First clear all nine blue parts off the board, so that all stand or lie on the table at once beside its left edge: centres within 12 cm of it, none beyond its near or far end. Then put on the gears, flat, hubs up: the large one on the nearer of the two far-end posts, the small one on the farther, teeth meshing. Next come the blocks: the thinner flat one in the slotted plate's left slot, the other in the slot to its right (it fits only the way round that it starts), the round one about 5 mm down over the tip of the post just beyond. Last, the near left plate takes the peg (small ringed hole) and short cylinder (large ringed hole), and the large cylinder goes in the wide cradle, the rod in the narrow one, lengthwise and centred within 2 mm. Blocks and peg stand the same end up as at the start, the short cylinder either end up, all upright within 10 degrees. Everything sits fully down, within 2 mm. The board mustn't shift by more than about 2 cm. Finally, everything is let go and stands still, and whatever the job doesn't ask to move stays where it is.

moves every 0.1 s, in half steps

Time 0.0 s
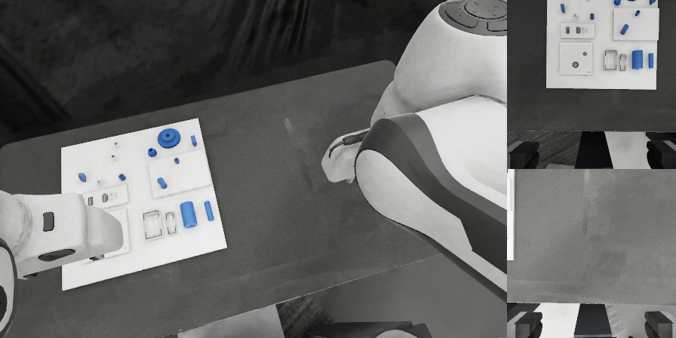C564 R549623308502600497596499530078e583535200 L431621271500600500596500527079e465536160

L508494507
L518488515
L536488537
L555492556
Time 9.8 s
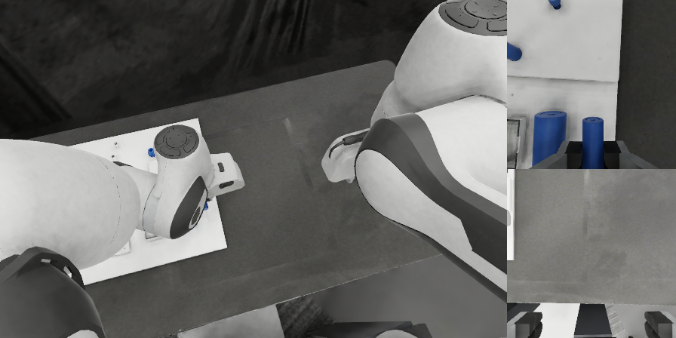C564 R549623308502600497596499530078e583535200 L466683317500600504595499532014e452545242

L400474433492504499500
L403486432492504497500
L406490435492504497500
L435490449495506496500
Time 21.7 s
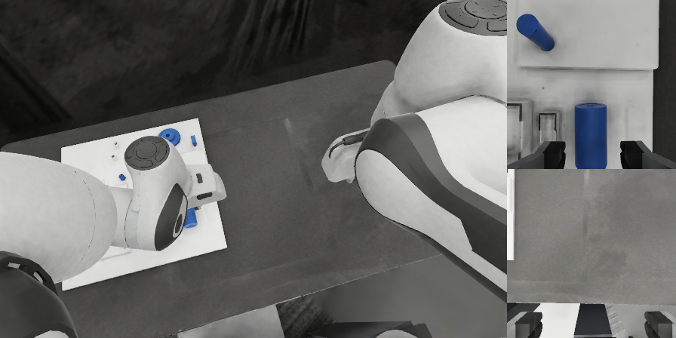C564 R549623308502600497596499530078e583535200 L458685312502600502596498528041e450545241

L499510497
L498504499
hold
hold
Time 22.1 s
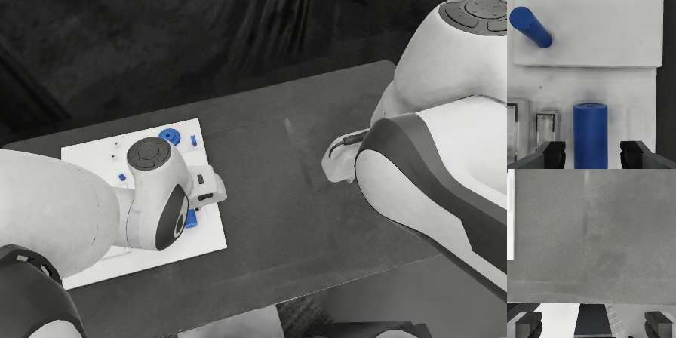C564 R549623308502600497596499530078e583535200 L458686312502600501596498528041e450545242

L496498499
hold
hold
hold
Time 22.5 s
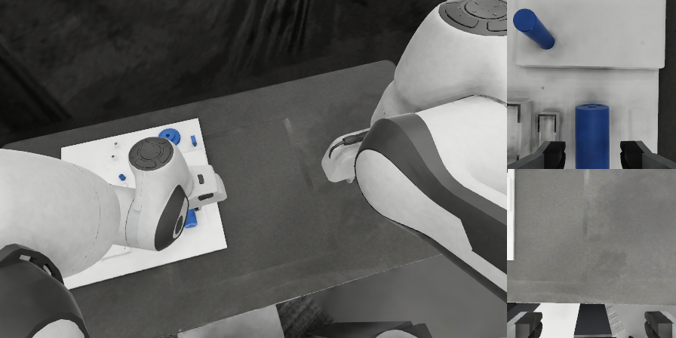C564 R549623308502600497596499530078e583535200 L458686312500600501596499528041e451545242

hold
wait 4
L502510501
L501520503
L503526503
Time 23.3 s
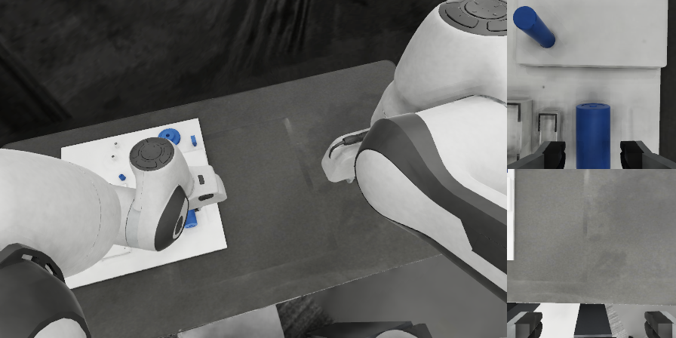C564 R549623308502600497596499530078e583535200 L458687311500600500596500528041e451546242

L503530505
L503532505
L502532507
L502530507
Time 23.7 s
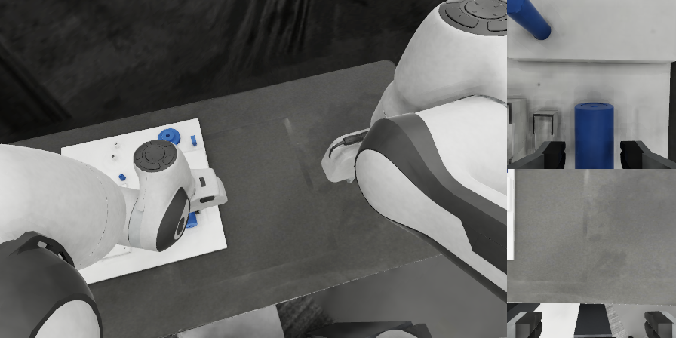C564 R549623308502600497596499530078e583535200 L458690311499600499596501528041e451547245

L504528508
L504528506
L504522508
L502518507
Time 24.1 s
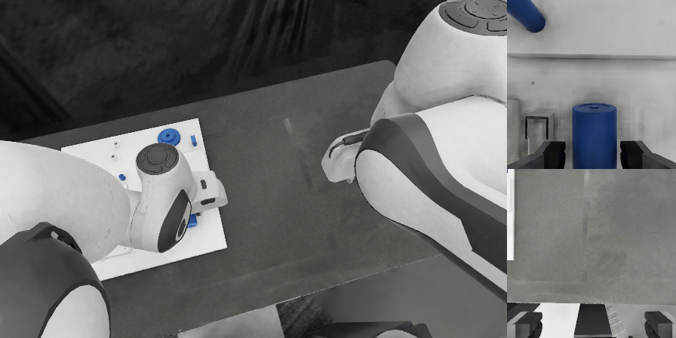C564 R549623308502600497596499530078e583535200 L458693310499600498596501528041e451549246

L501512509
L501510509
L504508508
L504508508
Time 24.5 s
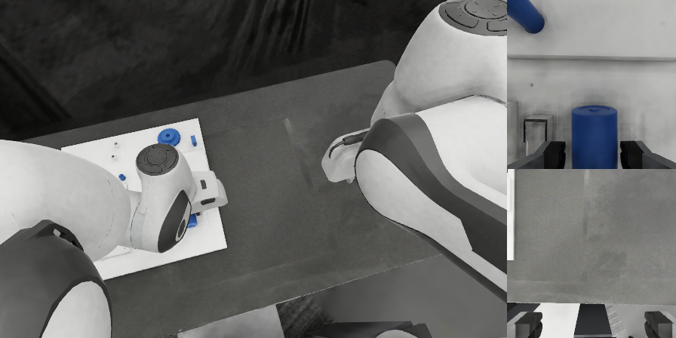C564 R549623308502600497596499530078e583535200 L458693311500600499596501528041e451549247

L503508505
L501506503
L499504502
hold
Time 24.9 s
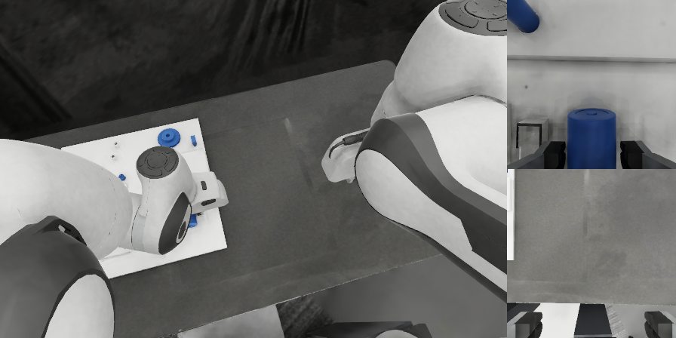C564 R549623308502600497596499530078e583535200 L458694311500600500596500528041e451550248

hold
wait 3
L501498498498500499495
L501498498498500499495
L501498498498500499491
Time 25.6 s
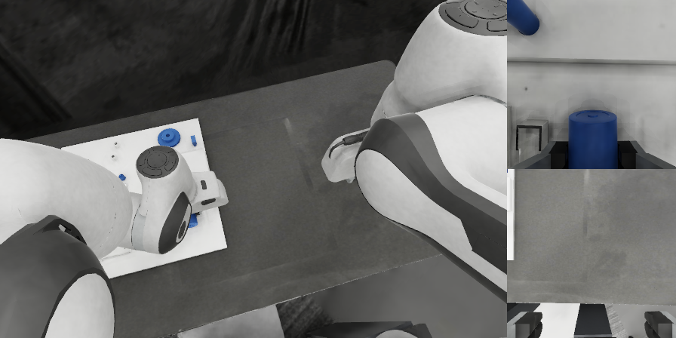C564 R549623308502600497596499530078e583535200 L458694312500600501596500528033e451550248

L501498498498500499491
L501498498498500499495
L501498498498500499491
L501498498498500499495
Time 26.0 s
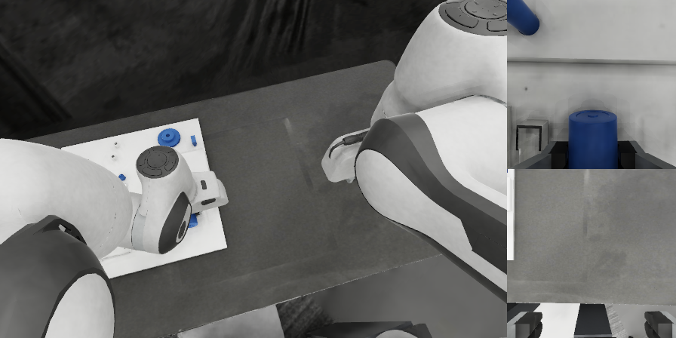C564 R549623308502600497596499530078e583535200 L458694312500600501596500528032e451550248

L501498498498500499495
L499480497498500499495
L497462495498500499506
L476436503
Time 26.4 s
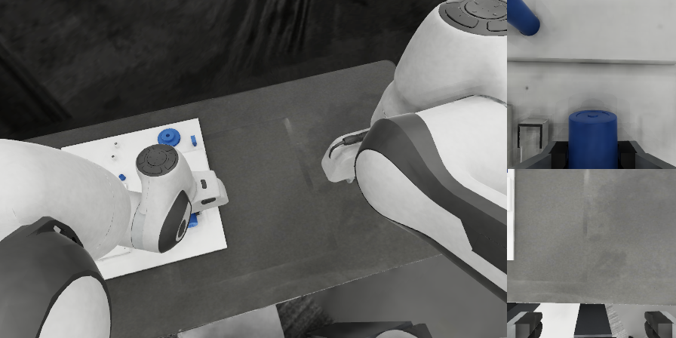C564 R549623308502600497596499530078e583535200 L458693312500600500596500529032e450549247

L454414510
L429420516
L413434520
L407452520
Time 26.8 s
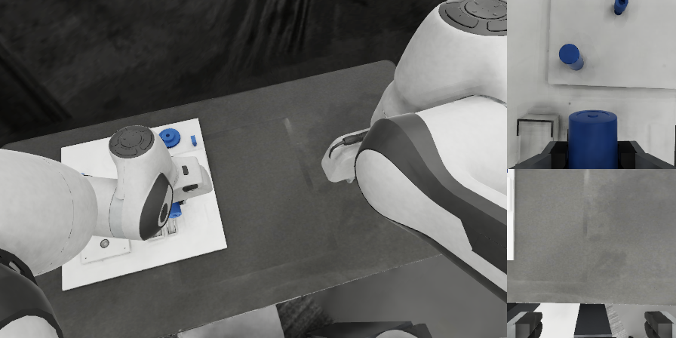C564 R549623308502600497596499530078e583535200 L448683315499600500595500530032e447545241

L407472520
L410486523501506498500
L411492525501506496500
L439498520501506496500
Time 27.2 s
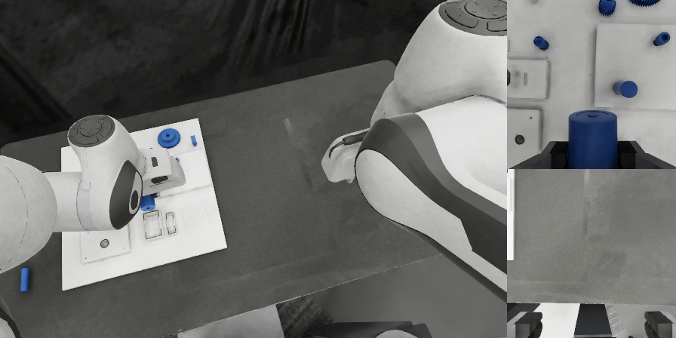C564 R549623308502600497596499530078e583535200 L434679318499600501596500529032e442544239

L438504521
L433508524
L421508528
L437508523
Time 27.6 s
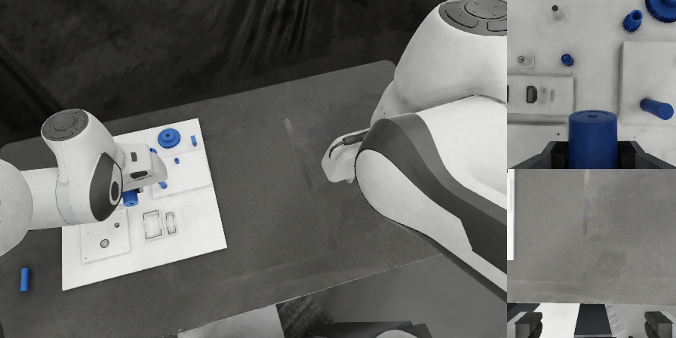C564 R549623308502600497596499530078e583535200 L424679321500600501596500529032e438545240

L430508525
L427510528
L416508531
L434508527
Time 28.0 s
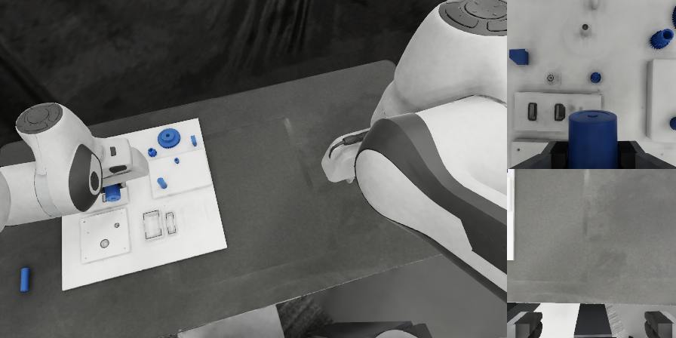C564 R549623308502600497596499530078e583535200 L413679324500600501596500529033e434548241

L430510527
L425510528499506497500
L415510533499506497500
L434508527
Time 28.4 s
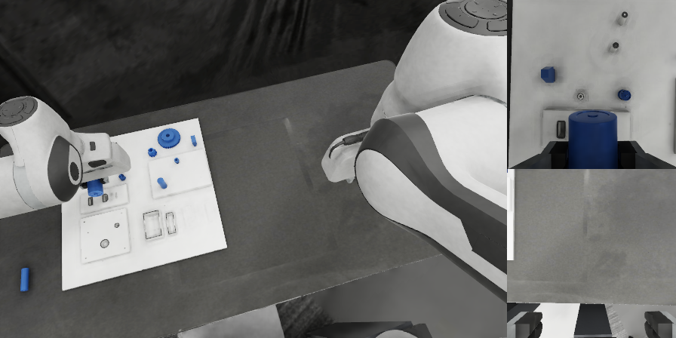C564 R549623308502600497596499530078e583535200 L403679327500600501596500528032e430551243

L430510527
L425510530
L415510533
L432510528
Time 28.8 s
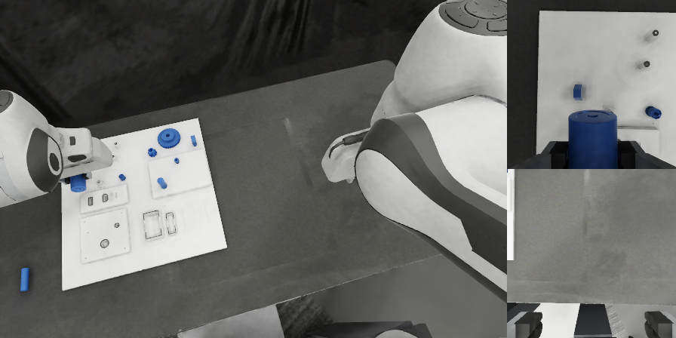C564 R549623308502600497596499530078e583535200 L392679330500600501596500528032e426554245

L429512529
L424514532
L415514535501506498500
L433514530
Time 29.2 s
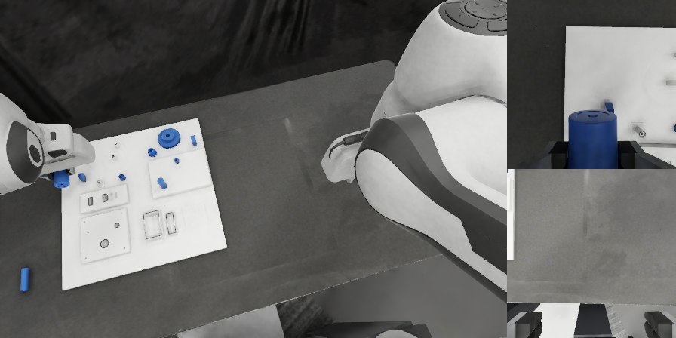C564 R549623308502600497596499530078e583535200 L381679333500600500596500528033e422558246

L429520531
L426526532
L418530536
L419538534
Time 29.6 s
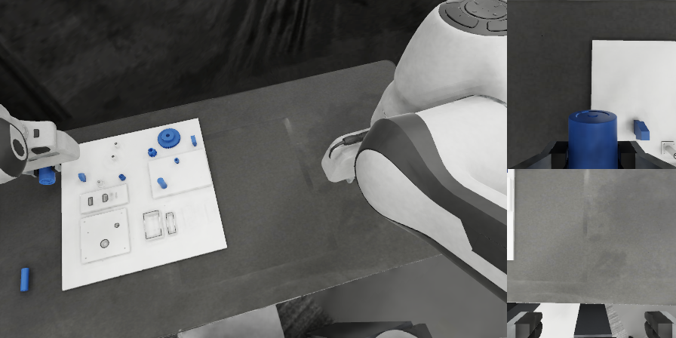C564 R549623308502600497596499530078e583535200 L371681335500600500596500528032e417564249

L428544533
L441546531
L458540526
L471536524501506498500
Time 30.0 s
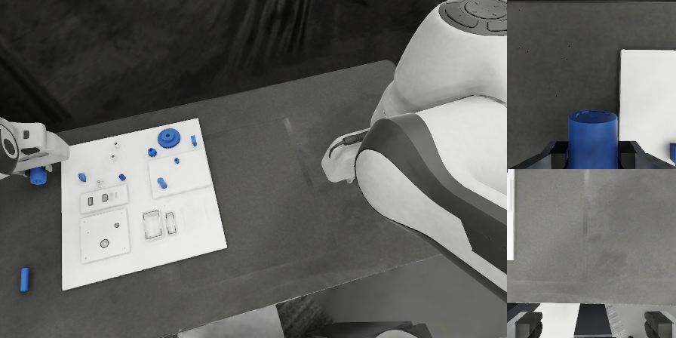C564 R549623308502600497596499530078e583535200 L363687338500600500596500528032e413571251

L478532520
L484528516
L485526514
L485526512
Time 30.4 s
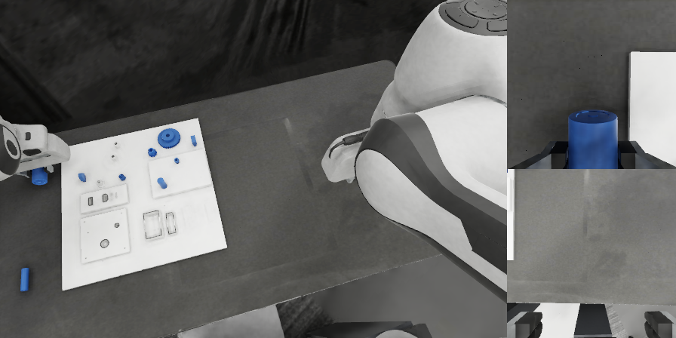C564 R549623308502600497596499530078e583535200 L361690339500600500596500527033e411575253

L488518511
L489518509
L491520508
L491518508
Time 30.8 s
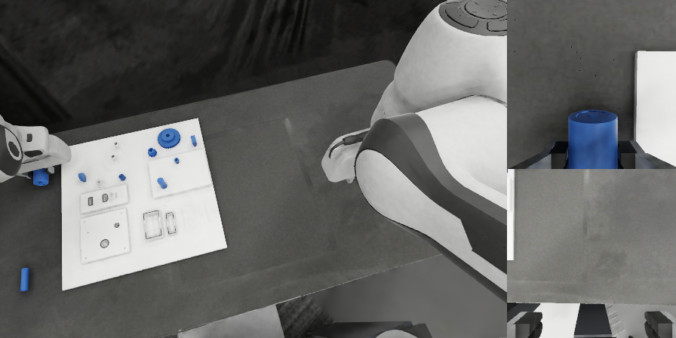C564 R549623308502600497596499530078e583535200 L360693339500600500596500527033e411577253

L493514508
L493510508
L493506508
L493504508
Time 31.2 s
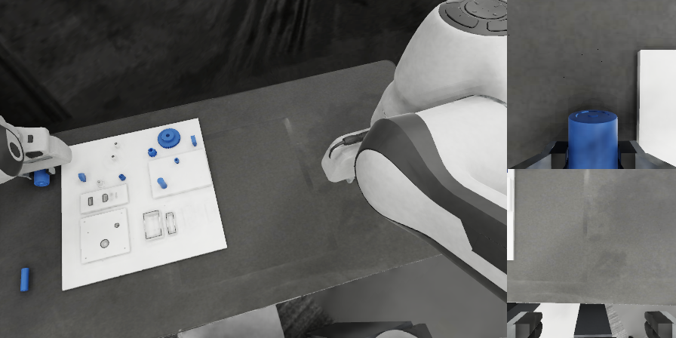C564 R549623308502600497596499530078e583535200 L360694339501600500596499527033e411578254

L494504506
L496504505
L501504504
L503502503
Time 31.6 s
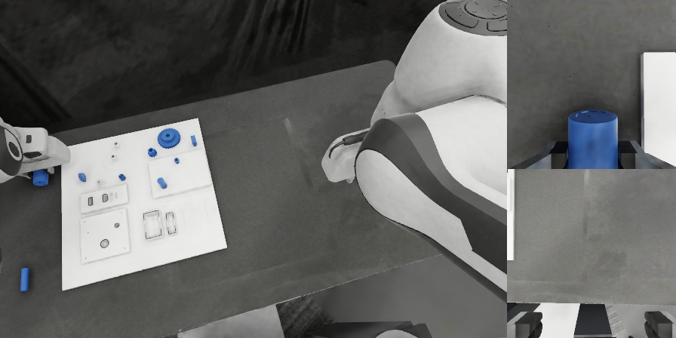C564 R549623308502600497596499530078e583535200 L359694340501600501597499525033e411579254

hold
hold
hold
hold
hold
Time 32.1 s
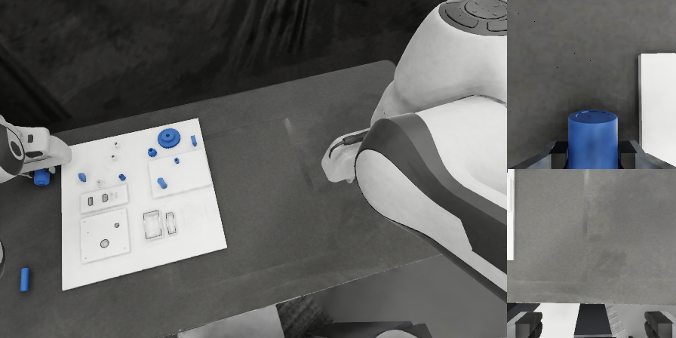C564 R549623308502600497596499530078e583535200 L360694340501600500597499525033e411579255

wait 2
L499502502
L497506503502498501500
L497510503
L497514503
L497514503
L499514504
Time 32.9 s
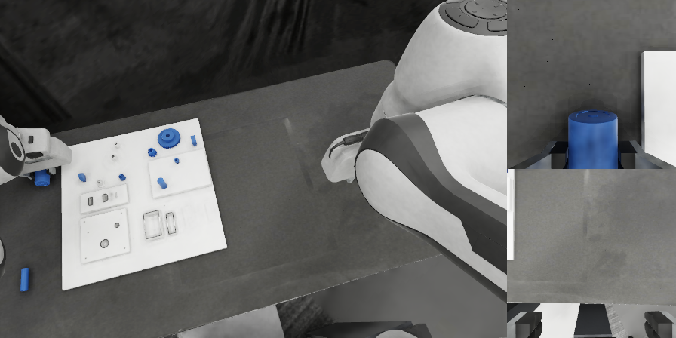C564 R549623308502600497596499530078e583535200 L360695340501600500597499525033e411580255

L499510504
L499506504
L498506506504500501514
L499506504504500501511
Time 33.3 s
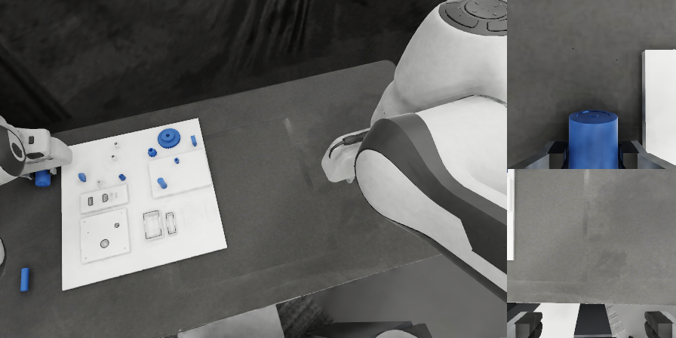C564 R549623308502600497596499530078e583535200 L360696340501600500597499525040e411580255

L499506504504500501508
L499506504
L499506502
L500504500
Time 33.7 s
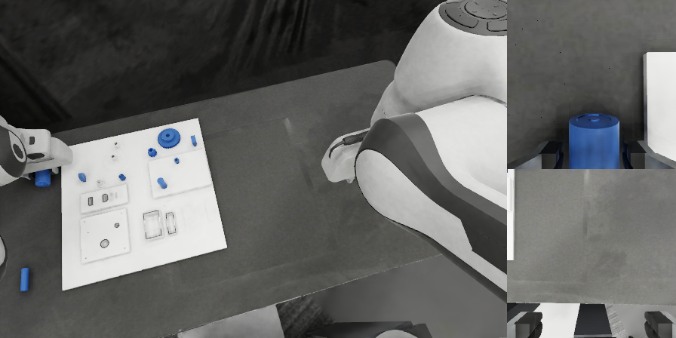C564 R549623308502600497596499530078e583535200 L359696341500600501597499525043e411580255

L501484498
L501462496
L508426496
L513394494
